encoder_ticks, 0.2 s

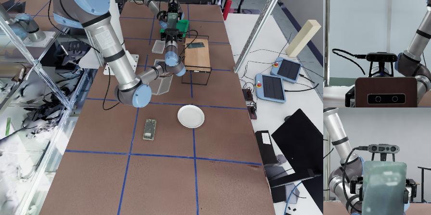R joints 39 -56 81 28 116 28, 419 -22 348, 0 100 0, 100 0 0, 88. L joints -41 -120 -87 -204 -117 -31, 416 61 375, 1 -100 -5, -100 -1 4, 68. Camera 418 -1109 991, -3 56 -83, 100 7 1
2489,1413,2965,2364,3368,2366,88,1579,684,1058,-274,716,1693,68

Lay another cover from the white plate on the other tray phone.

2553,1338,2962,2469,3406,2459,88,1499,809,963,-140,572,1583,51
